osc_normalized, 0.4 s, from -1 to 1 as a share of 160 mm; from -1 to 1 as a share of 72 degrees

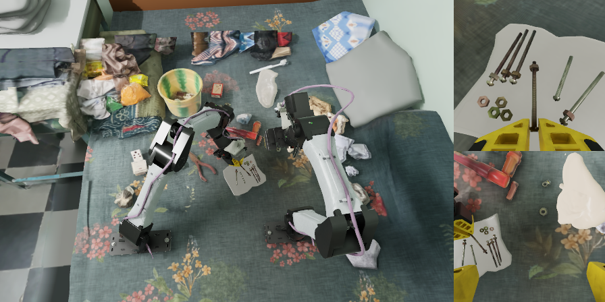R 256 -233 203, 40 4 -91, 10 -99 0, 84. L 267 -92 17, -58 -50 -64, -67 75 1, 6. Camera -169 -22 981, 45 -3 -89, -7 -100 -1

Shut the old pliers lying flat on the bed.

[0.000, 0.000, 0.000, 0.000, 0.000, 0.000, -0.78, 0.003, 0.005, -0.007, 0.000, 0.000, 0.000, 0.94]
